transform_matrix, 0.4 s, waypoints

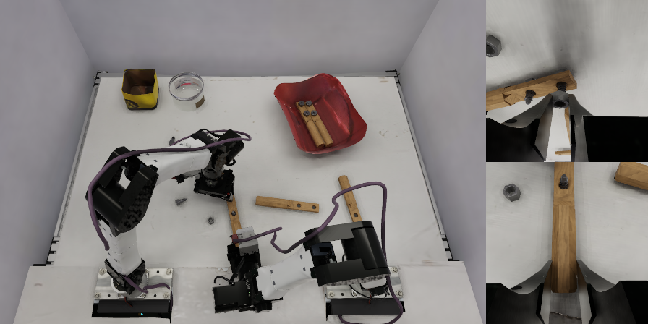R 89 20 21, 88 19 -44, 21 -98 1, 27. L 242 59 49, 0 1 -100, 98 -21 0, 19. Camera -164 18 978, 49 0 -87, -1 -100 0
right matrix: 0.425 0.214 0.880 0.089 0.103 -0.977 0.187 0.020 0.899 0.011 -0.437 0.021; gripper: 0.027
left matrix: 0.206 0.979 -0.003 0.242 0.979 -0.206 0.007 0.059 0.006 -0.004 -1.000 0.049; gripper: 0.019

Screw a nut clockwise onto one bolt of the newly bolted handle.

right gripper: 0.000
left matrix: 0.208 0.978 -0.006 0.243 0.978 -0.208 0.013 0.057 0.011 -0.009 -1.000 0.046; gripper: 0.000
